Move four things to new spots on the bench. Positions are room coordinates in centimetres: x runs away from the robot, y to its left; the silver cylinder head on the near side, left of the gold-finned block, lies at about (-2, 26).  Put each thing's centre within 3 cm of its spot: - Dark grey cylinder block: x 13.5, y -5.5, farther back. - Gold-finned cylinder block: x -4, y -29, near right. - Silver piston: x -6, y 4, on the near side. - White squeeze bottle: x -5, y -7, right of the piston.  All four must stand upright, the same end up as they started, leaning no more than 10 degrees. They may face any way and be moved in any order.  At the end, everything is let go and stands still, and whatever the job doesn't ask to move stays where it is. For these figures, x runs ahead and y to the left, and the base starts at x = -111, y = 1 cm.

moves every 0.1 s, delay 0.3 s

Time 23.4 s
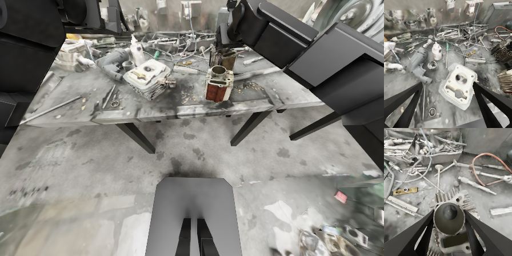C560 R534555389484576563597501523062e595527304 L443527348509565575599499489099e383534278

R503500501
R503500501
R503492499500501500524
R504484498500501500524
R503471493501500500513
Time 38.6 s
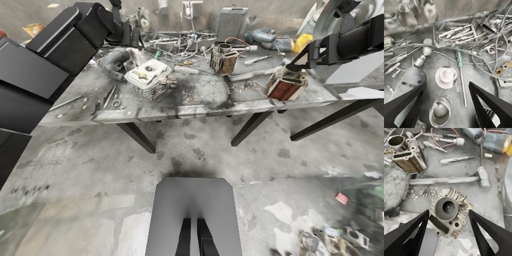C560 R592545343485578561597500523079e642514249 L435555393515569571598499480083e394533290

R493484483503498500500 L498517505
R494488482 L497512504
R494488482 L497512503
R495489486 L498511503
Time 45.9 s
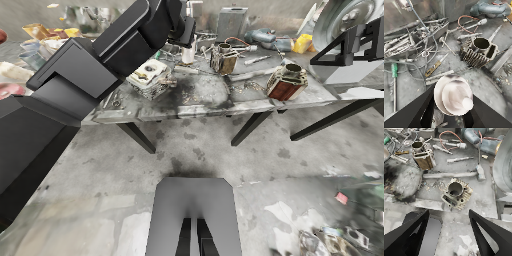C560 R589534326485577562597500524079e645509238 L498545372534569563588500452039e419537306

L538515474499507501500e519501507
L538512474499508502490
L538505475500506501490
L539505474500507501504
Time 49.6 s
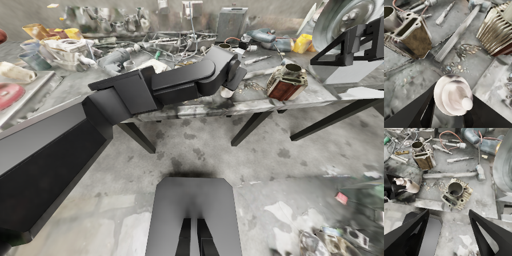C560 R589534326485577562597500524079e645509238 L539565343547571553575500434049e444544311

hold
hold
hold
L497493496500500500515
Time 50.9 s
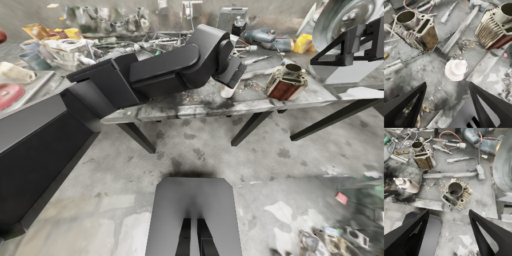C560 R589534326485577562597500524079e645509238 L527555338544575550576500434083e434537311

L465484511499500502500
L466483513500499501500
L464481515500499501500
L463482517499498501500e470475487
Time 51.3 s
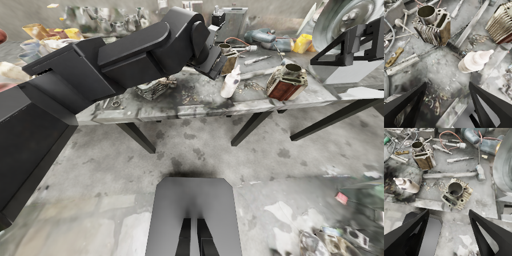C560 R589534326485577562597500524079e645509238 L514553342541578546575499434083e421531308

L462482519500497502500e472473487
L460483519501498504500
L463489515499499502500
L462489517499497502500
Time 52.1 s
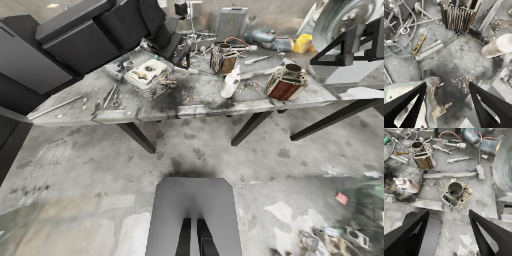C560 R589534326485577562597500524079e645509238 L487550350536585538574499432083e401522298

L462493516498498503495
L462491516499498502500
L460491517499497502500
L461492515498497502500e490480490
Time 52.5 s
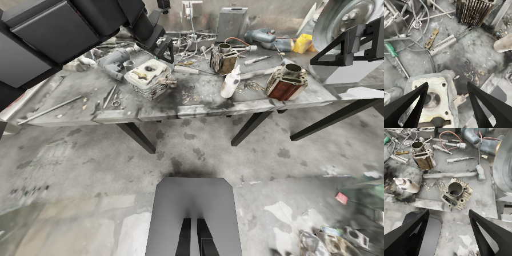C560 R589534326485577562597500524079e645509238 L474549356533587535574499432076e395517294

L461492516499497502500e492479491
L459492517500497504500
L461494516498497503500
L462496515498498502500
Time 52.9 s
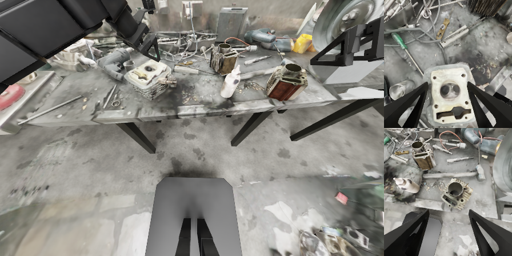C560 R589534326485577562597500524079e645509238 L459550361529590531574499432076e391513290

L461493517499497502500
L459493516498497502500e498484497
L461493516499497502500e500482499
L461493516500496503500
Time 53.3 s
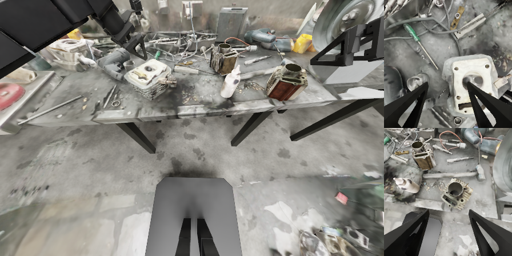C560 R589534326485577562597500524079e645509238 L445552366525593527573500432076e389510288

L473492511500497501500
L478492509500497501500
L483491508
L484491509501499501500e504484502
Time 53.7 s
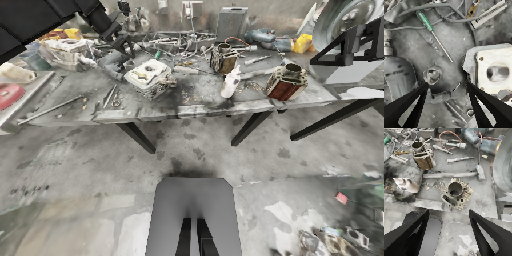C560 R589534326485577562597500524079e645509238 L434553371522594524574500433076e390507288

L486491508e505483503
L487488507501499502500
L493490506
L496491506
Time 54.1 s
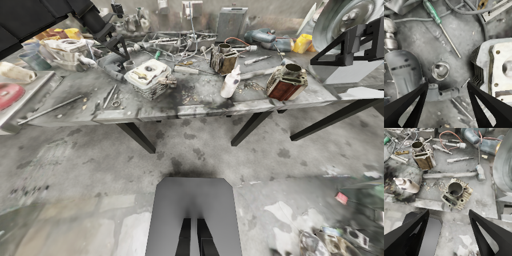C560 R589534326485577562597500524079e645509238 L426555373520595522575500434076e390505289

L497490506501500500500
L496491506e507486505
L497490507e507485504
L496488506
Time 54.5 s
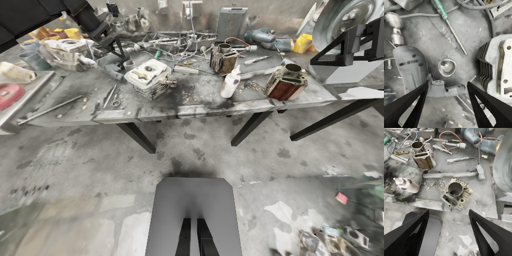C560 R589534326485577562597500524079e645509238 L422555374519596522575500434076e391503289

L502489505
L504489503
L505489503
L505489503
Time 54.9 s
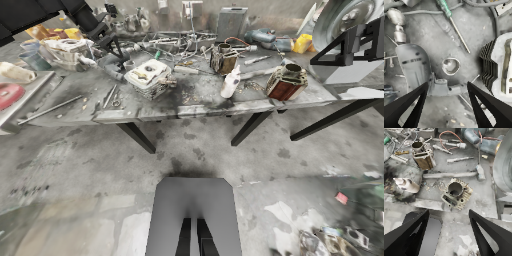C560 R589534326485577562597500524079e645509238 L420555374519596521576500435076e392501290

L505489503
L505491503
L504495502
L502498500
hold
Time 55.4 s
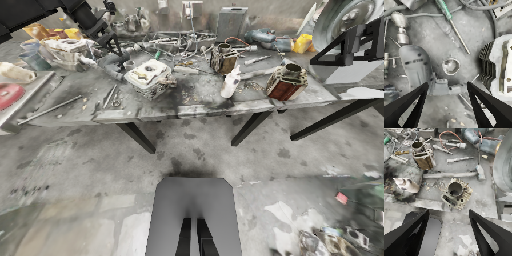C560 R589534326485577562597500524079e645509238 L421553375519596522576500435076e392500290

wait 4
L503506500
L505513500
L506524500
L507535499497501502500
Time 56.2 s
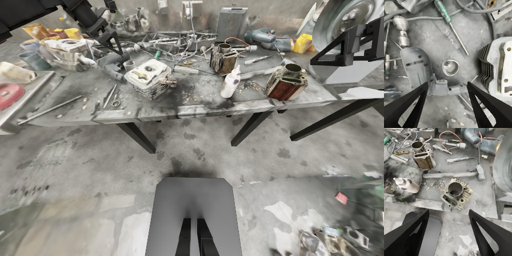C560 R589534326485577562597500524079e645509238 L422552376520595524576500434076e392500290

L507542499496501502500
L508538501497501501500
L503530501497500502500
L498526501497498502500
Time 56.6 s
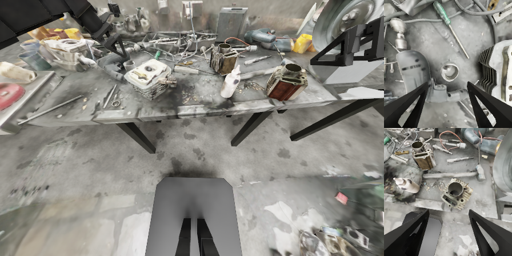C560 R589534326485577562597500524079e645509238 L424557377521595525575501434076e393502291

L497524501498498501500
L497523500
L497521500498499502500
L496517499498499502500
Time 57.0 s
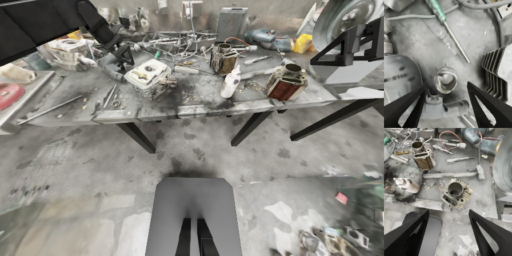C560 R589534326485577562597500524079e645509238 L428565378521595524575500433076e395505294

L497517499497499501500
L497519500
L498521500
L498519498
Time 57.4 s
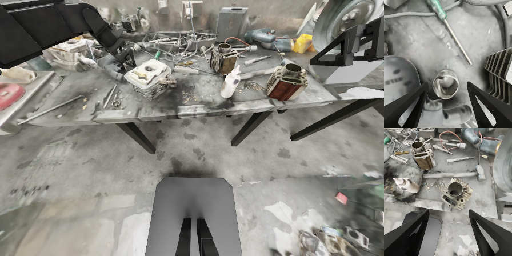C560 R589534326485577562597500524079e645509238 L428567378521595524575500434076e396506295

L497515498
L496513498
L496512498
L496513498
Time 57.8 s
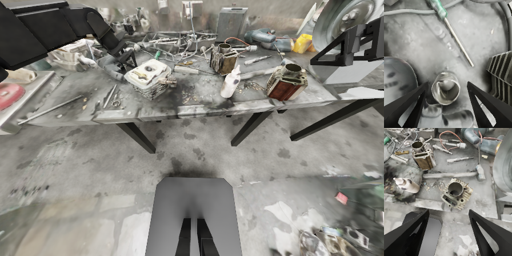C560 R589534326485577562597500524079e645509238 L428569379521595524575500434076e397507295

L496513498
L497510498
L499504499
hold
hold
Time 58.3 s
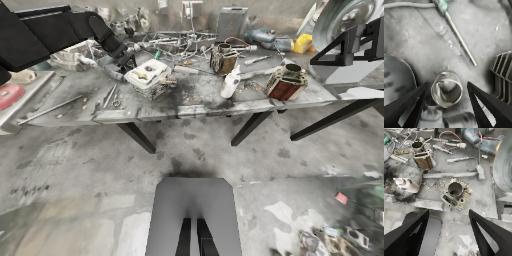C560 R589534326485577562597500524079e645509238 L427572378520595522576499434076e397508296

L500501500500500501467
L500501500500500501467
L501501499500501500481
L501500499500501500493
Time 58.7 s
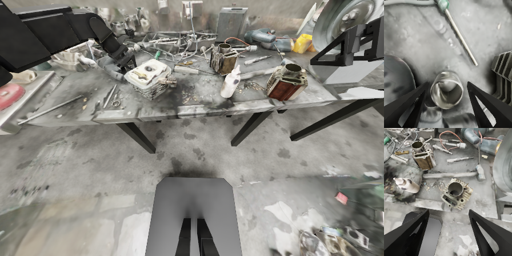C560 R589534326485577562597500524079e645509238 L427572379520595522575500434069e397508296

L500500500500500500492
L500500500500500500492
L500493500
L500486500
L500471500
L501458502
L503442505504501498490
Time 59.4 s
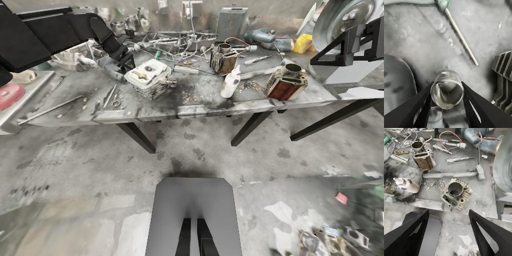C560 R589534326485577563597500524079e645509238 L427572378519596522575500434051e397508296

L502436505504500498490
L501441505504500498490
L501448504504500498490
L501460503504500498490
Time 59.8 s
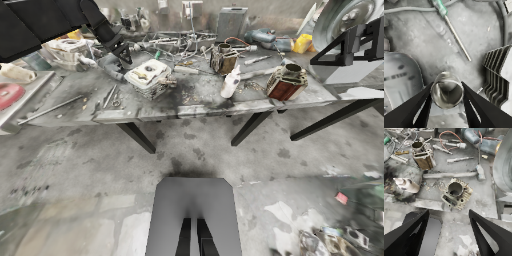C560 R589534326485577563597500524079e645509238 L427559377517597518575499434051e397503295

L501467504504500498490
L501476503503500498490
L500481503503500498490e501488497
L500483503503499498490e501489498
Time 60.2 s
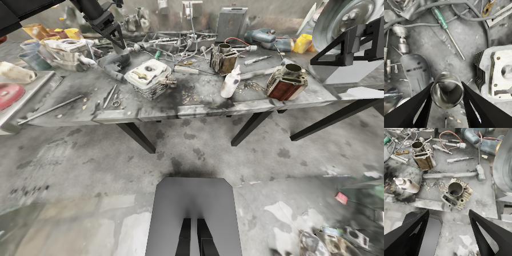C560 R589534326485577563597500524079e645509238 L427549378517597519575500434051e397498294

L497485503
L499487503
L499488502
L499489502
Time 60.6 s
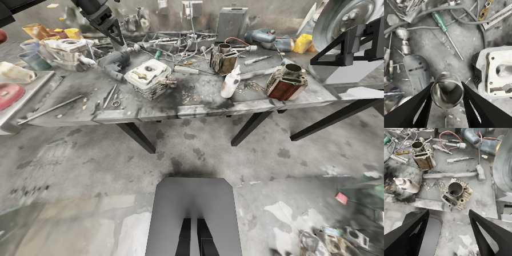C560 R589534326485577563597500524079e645509238 L427546378519596520575499434051e397496294

L499493501
L499497500
hold
hold
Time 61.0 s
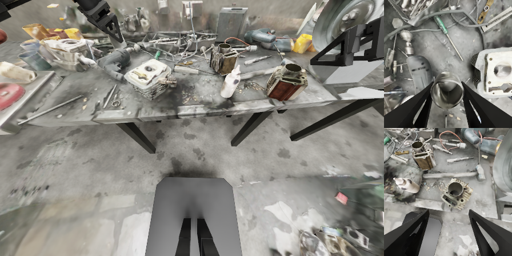C560 R589534326485577563597500524079e645509238 L427543378519596522575500434051e397495293

L510499501
L519499501
L531500500
L544500501500504500490
L550500500500505501490e518490512
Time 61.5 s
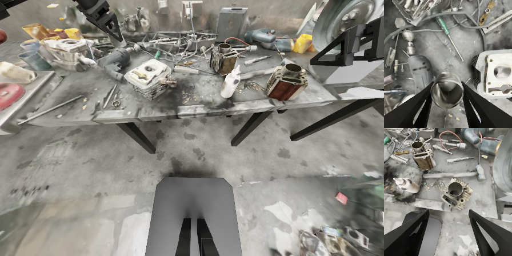C560 R589534326485577563597500524079e645509238 L427543379519596523577500436051e398494294

L548500500500504500490e518489511
L542500498500504502490
L541503498499503501490
L542505496499503501490
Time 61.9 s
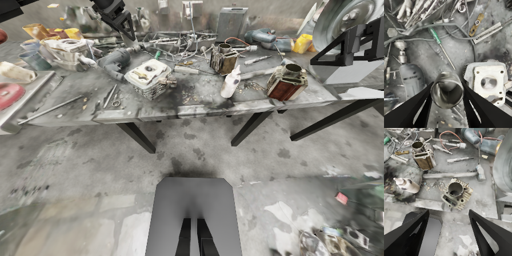C560 R589534326485577563597500524079e645509238 L441543380520595523577499436051e402493297

L544504495499503501490
L544505492499504501490
L543506491500503501490
L542507488500503500490
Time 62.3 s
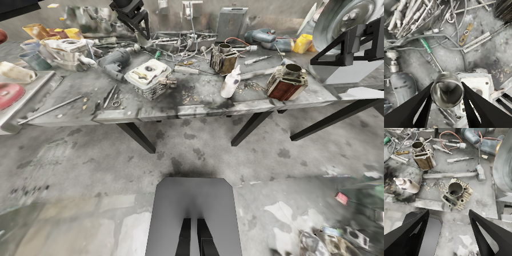C560 R589534326485577563597500524079e645509238 L455542380519595523577500436051e408491300

L542508485499504501490
L541509482499504501490e515495507
L541511480499504501490e515495506
L537511477499504502490
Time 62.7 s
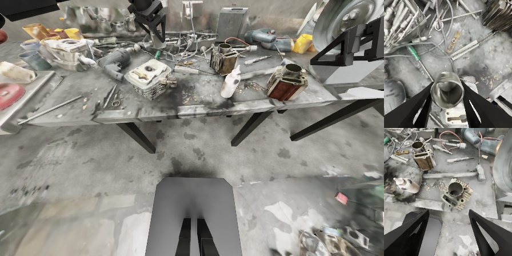C560 R589534326485577563597500524079e645509238 L469543378519595524577500437051e414490303

L536510476500504500490
L535512473499504500490
L533514470499504501490
L533516468499504501490
